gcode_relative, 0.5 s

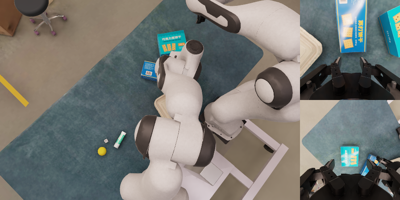R 408 -438 316, 0 0 -100, -81 58 0, 85. L 283 -249 103, 2 1 -100, 49 -87 0, 50. Camera 119 156 1233, 16 -16 -97, -71 -71 0

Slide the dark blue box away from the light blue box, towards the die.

T2 G91 G1 X-1.3 Y-1.6 Z-0.1 A0.0 B0.1 C-0.1 S50.0
